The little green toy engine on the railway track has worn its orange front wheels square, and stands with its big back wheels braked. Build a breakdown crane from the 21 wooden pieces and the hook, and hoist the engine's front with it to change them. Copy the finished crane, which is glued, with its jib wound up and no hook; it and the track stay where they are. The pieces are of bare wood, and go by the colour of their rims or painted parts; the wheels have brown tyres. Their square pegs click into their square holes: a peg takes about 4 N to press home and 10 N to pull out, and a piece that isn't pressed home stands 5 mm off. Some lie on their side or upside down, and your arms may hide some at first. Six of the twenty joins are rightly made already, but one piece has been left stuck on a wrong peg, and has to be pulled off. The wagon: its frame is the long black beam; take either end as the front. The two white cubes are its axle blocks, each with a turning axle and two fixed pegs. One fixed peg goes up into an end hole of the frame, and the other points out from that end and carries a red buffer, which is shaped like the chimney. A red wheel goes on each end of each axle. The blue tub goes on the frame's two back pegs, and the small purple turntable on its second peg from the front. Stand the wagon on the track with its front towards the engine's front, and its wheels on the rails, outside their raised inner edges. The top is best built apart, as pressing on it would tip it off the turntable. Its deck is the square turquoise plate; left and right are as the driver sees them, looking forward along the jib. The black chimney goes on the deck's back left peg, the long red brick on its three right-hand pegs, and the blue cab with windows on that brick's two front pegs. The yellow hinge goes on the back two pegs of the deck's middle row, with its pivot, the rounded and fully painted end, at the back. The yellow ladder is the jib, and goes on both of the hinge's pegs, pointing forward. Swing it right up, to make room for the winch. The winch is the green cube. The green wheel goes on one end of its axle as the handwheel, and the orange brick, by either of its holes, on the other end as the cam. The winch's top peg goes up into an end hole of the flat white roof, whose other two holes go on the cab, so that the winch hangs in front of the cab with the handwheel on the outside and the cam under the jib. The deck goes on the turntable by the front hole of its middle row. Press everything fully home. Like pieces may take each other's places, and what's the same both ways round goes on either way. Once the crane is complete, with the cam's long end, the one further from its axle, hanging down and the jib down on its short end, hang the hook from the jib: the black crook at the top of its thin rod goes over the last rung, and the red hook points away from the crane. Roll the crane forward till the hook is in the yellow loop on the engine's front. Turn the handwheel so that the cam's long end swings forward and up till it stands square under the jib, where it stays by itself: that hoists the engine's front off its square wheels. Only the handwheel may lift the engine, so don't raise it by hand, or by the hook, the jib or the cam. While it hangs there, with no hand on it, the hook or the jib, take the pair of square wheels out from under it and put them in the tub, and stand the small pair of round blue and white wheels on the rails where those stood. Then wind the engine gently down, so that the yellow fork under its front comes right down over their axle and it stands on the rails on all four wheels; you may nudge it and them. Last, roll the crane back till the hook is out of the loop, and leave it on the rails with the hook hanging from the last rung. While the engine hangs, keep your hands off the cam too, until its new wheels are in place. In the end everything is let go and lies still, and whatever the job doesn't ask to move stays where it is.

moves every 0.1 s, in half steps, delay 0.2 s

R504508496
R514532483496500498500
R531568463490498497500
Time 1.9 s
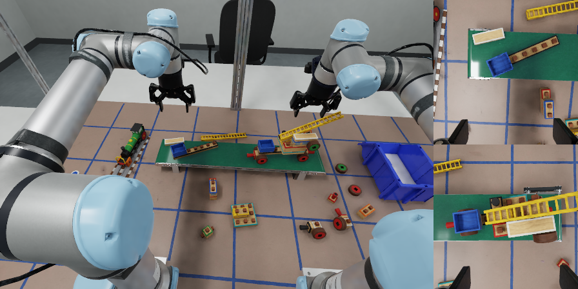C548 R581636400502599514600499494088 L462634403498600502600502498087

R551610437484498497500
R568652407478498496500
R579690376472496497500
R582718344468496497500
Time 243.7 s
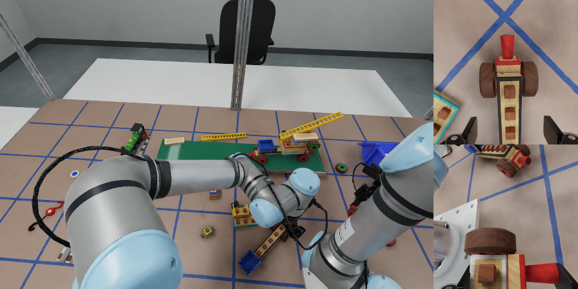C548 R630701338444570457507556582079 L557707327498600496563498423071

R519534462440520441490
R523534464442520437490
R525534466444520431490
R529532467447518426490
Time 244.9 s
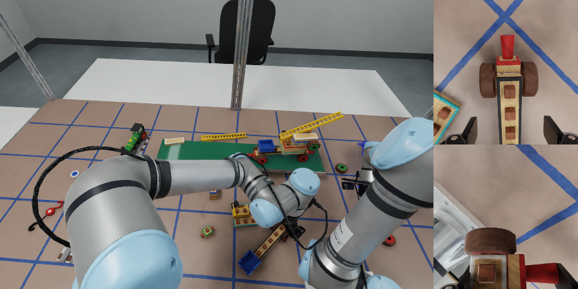C548 R639711327487561422577556531079 L557707327498600496563498423071

R532514499488508429490
R528512501490506435490
R524510504493506440490
R520508504495504446490
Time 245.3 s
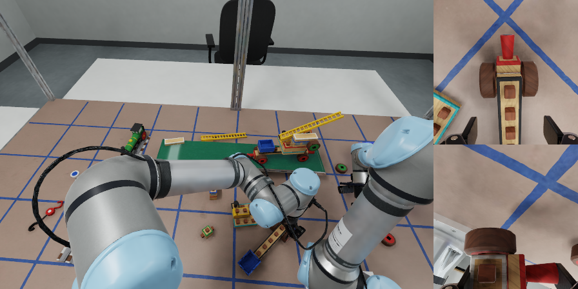C548 R643713327503556417592530524079 L557707327498600496563498423071

R518506504498502454490
R514506505499502464490
R510506503500500474490
R506504501499500484490
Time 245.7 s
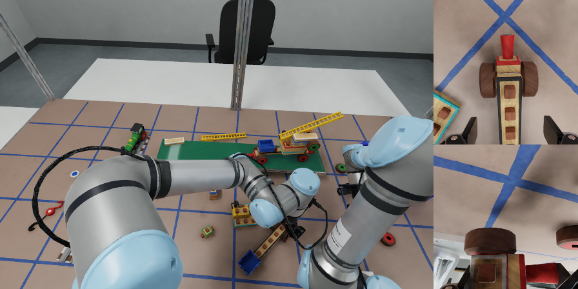C548 R646713327514552416597508522079 L557707327498600496563498423071

R502504500499500492490
hold
hold
hold
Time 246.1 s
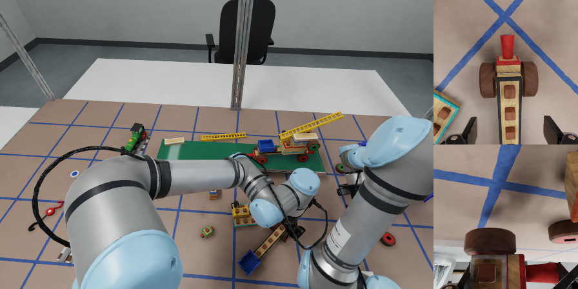C548 R647714328518551416598500521079 L557707327498600496563498423071

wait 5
R500512502
R500524502
R502526500
R502528500
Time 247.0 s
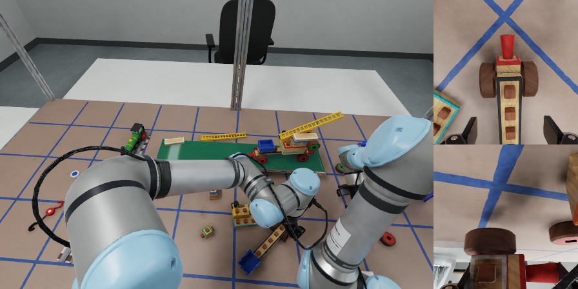C548 R647715328519551416598500521079 L557707327498600496563498423071

R500524500
R500520500
R500516500
R500512500
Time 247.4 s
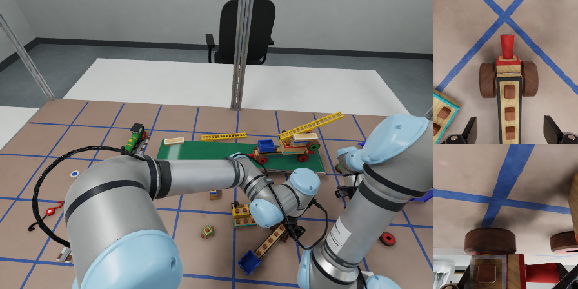C548 R647718328518551416598500521079 L557707327498600496563498423071

R500510500
R502506500500500500514
R502504500500500500510
R502502500500500500510
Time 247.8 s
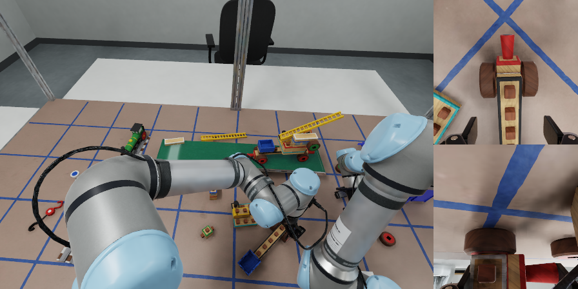C548 R647719328518551416598500521079 L557707327498600496563498423071

R502500500500500500510
R500500500500500498510
hold
hold
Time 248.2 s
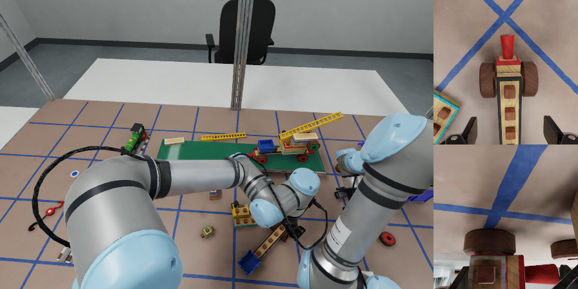C548 R647720328519551416598500522088 L557707327498600496563498423071

hold
hold
hold
hold
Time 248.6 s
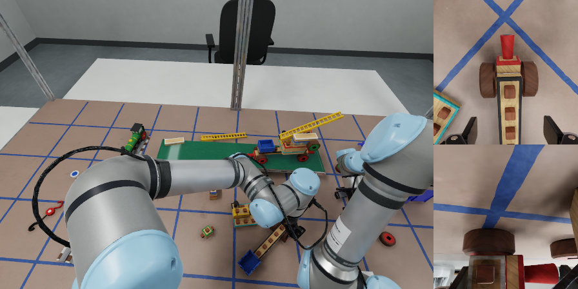C548 R647720328519551416598499521088 L557707327498600496563498423071

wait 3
R500500502
R500498504
R497492514
R496486522
R496486526
R495482531
R493480535
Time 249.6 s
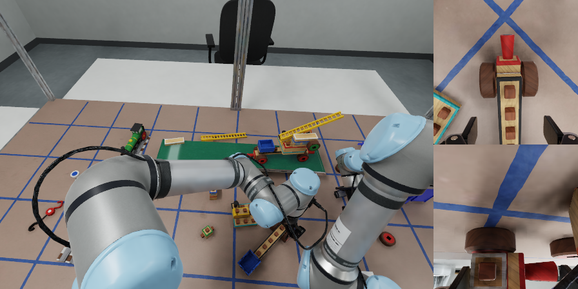C548 R647719329519550416598500522088 L557707327498600496563498423071

R495482531
R493480535
R493480535
R493480533
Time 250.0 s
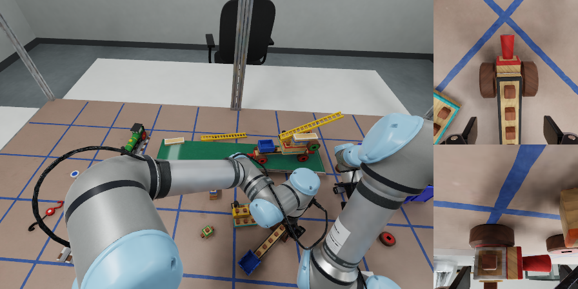C548 R646717333519550416598500522088 L557707327498600496563498423071

R494486525
R497490516
R499494510
R501498506
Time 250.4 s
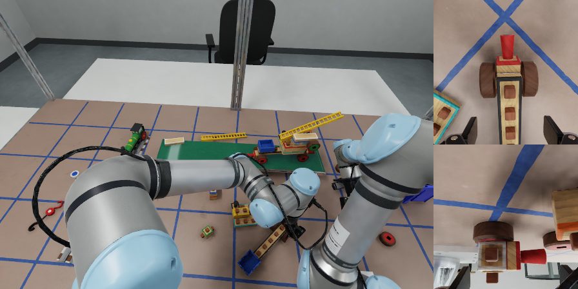C548 R645715336519550416598500522088 L557707327498600496563498423071

R500498504
hold
hold
hold
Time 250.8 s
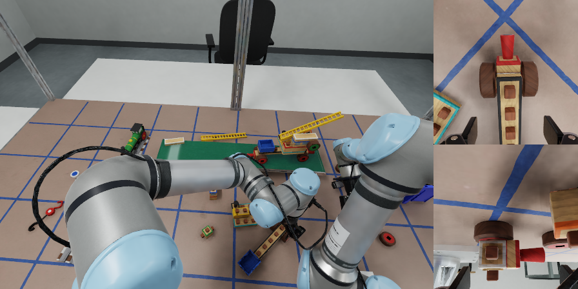C548 R645714337519550416598499522088 L557707327498600496563498423071

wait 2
R504492496508510495500
R517470486525536484500
R532440477547572468500
R549412467568608452500
R559394465581632440500
R561390466581634440500
R554408473566614450500
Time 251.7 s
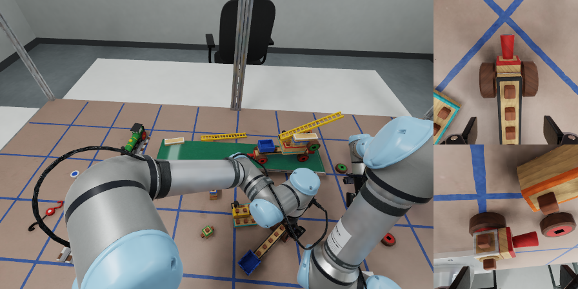C548 R648708335505563422599487496088 L557707327498600496563498423071

R538434480545580466500
R525460488528550479500
R513478493515526489500
R508490495507514493500
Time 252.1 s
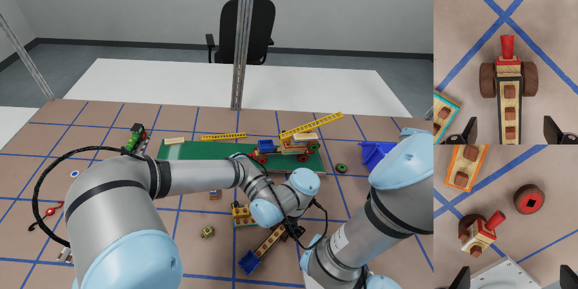C548 R654697332488583445581476446088 L557707327498600496563498423071

R504496498504506496500
R504498498
hold
R504504498502504498500
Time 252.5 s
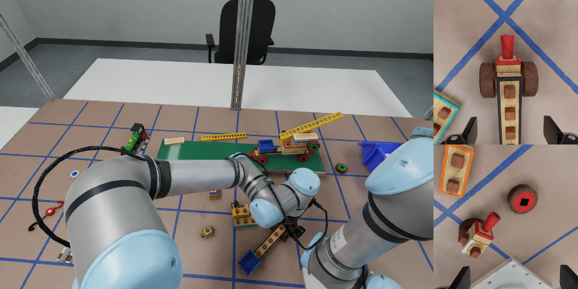C548 R655695332487586450575476439088 L557707327498600496563498423071

R508518495508514495500
R513536493515528489500
R521556488524546482500
R529572485534562475500
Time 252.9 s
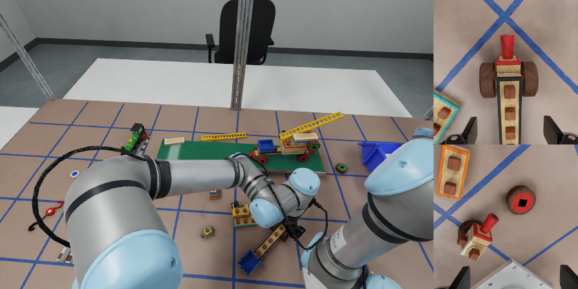C548 R656696331487587452573475436088 L557707327498600496563498423071

R535580483541574468500
R540584480545582466500
R542580480547586464500
R542570480547584464500
